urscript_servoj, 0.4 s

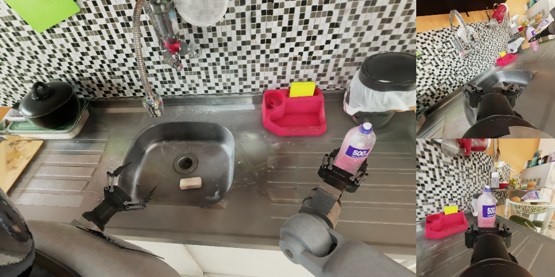R joints -17 24 -60 123 63 19 76, 529 -324 116, 94 -29 -15, -30 -96 0, 59. L joints 70 -7 55 -138 -5 -7 -76, 302 208 93, 97 -20 -12, -24 -86 -45, 102. Camera 60 -189 704, 53 34 -78, 39 -91 -13
servoj([-0.3030, 0.4140, -1.0520, 2.1523, 1.1010, 0.3234, 1.3333]) # right
rq_move(107) # right
servoj([1.2280, -0.1185, 0.9573, -2.4105, -0.0880, -0.1159, -1.3261]) # left
rq_move(0) # left

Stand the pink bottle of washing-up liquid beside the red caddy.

servoj([-0.2922, 0.4016, -1.0457, 2.1698, 1.1145, 0.3112, 1.3329]) # right
rq_move(211) # right
